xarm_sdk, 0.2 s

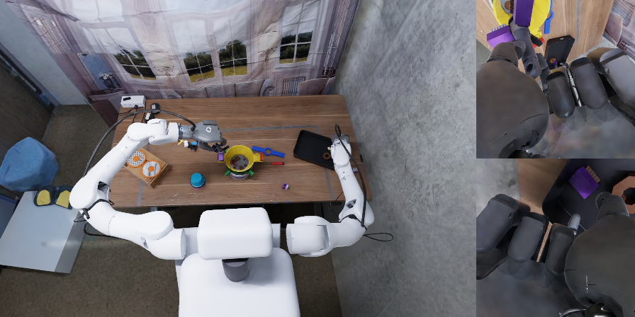R 556 -574 54, -16 -30 -94, -88 48 -1, 32, tips -51 -146 231, -49 -187 232, -17 -148 130, 6 -146 128, 25 -145 122. L 438 63 352, 29 -11 -95, 43 -87 23, 16, tips -75 152 217, -77 178 218, -37 148 124, -17 150 123, 3 155 118. Camera -130 -5 1335, 46 -2 -89, -5 -100 -1
right.set_servo_cartesian([556.1, -573.6, 54.2, -179.6, -19.7, -119.0])
right.set_gripper_position(290)
right.move_thumb(-51.0, -146.3, 230.6)
right.move_index(-49.0, -187.4, 232.4)
right.move_middle(-17.3, -147.6, 129.8)
right.move_ring(6.2, -146.4, 127.8)
right.move_little(25.0, -145.1, 122.1)
left.set_servo_cartesian([437.6, 62.6, 352.0, 166.1, -11.8, 29.0])
left.set_gripper_position(145)
left.move_thumb(-74.7, 152.5, 216.8)
left.move_index(-76.5, 177.8, 217.5)
left.move_middle(-36.6, 148.2, 124.4)
left.move_ring(-17.0, 150.2, 123.4)
left.move_little(2.7, 154.8, 118.0)

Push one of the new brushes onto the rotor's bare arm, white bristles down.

right.set_servo_cartesian([542.7, -549.5, 71.7, -179.4, -17.9, -118.5])
right.set_gripper_position(313)
right.move_thumb(-50.9, -146.5, 230.6)
right.move_index(-49.0, -187.1, 232.3)
right.move_ring(6.2, -146.3, 127.9)
left.set_servo_cartesian([437.4, 62.6, 352.0, 166.2, -11.9, 29.0])
left.set_gripper_position(0)
left.move_thumb(-74.7, 152.4, 216.9)
left.move_index(-76.4, 177.5, 217.4)
left.move_middle(-36.6, 148.2, 124.5)
